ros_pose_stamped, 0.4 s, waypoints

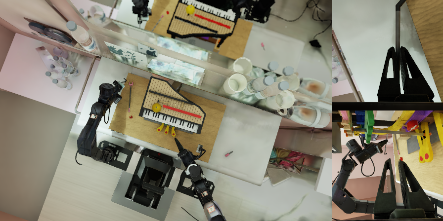R 261 -42 211, 62 75 -23, -4 -26 -96, 8. L 404 386 110, 52 11 -85, -32 -89 -31, 5. Camera 329 46 1296, 6 2 -100, 36 -93 0
right_pose: {position: {x: 0.2607, y: -0.0423, z: 0.2110}, orientation: {x: -0.753, y: 0.215, z: -0.252, w: 0.569}}
right_gripper: {position: 0.0083}
left_pose: {position: {x: 0.4041, y: 0.3861, z: 0.1101}, orientation: {x: -0.939, y: 0.202, z: -0.255, w: 0.112}}
left_gripper: {position: 0.0050}

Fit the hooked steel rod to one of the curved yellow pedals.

right_pose: {position: {x: 0.2602, y: -0.0428, z: 0.2131}, orientation: {x: -0.751, y: 0.215, z: -0.252, w: 0.572}}
right_gripper: {position: 0.0077}
left_pose: {position: {x: 0.3313, y: 0.2900, z: 0.1729}, orientation: {x: -0.841, y: 0.416, z: -0.283, w: 0.198}}
left_gripper: {position: 0.0000}
